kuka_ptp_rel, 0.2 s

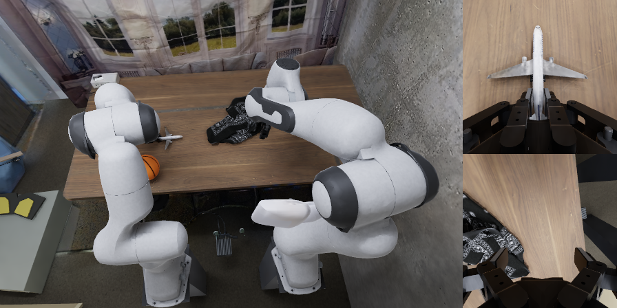R joints 15 -19 -7 -145 6 129 64, 426 -165 254, 3 13 -99, -97 25 0, 84. L joints 0 35 14 -113 -48 129 93, 574 308 29, 2 -47 -88, -100 -4 0, 14. Camera -200 2 1129, 51 -3 -86, -8 -100 -1

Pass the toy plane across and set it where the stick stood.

R: GRIP(85.0)
L: PTP_REL {A1 0.09, A2 0.21, A3 -0.06, A4 0.34, A5 -0.07, A6 -0.14, A7 0.00}
L: GRIP(46.9)
